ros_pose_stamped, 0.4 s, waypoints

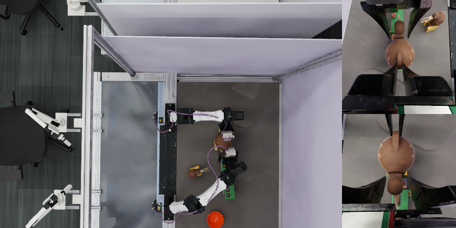R 367 85 131, -8 76 -64, 99 10 0, 70. L 354 196 169, 7 -83 -55, -100 -9 0, 13. Camera 56 289 2009, -3 2 -100, 100 1 -3
right_pose: {position: {x: 0.3670, y: 0.0852, z: 0.1314}, orientation: {x: -0.608, y: -0.672, z: -0.283, w: 0.314}}
right_gripper: {position: 0.0703}
left_pose: {position: {x: 0.3544, y: 0.1959, z: 0.1690}, orientation: {x: 0.648, y: -0.595, z: 0.350, w: 0.321}}
left_gripper: {position: 0.0129}

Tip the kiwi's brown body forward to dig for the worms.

right_pose: {position: {x: 0.3517, y: 0.0552, z: 0.1896}, orientation: {x: -0.612, y: -0.669, z: -0.302, w: 0.295}}
right_gripper: {position: 0.0711}
left_gripper: {position: 0.0000}
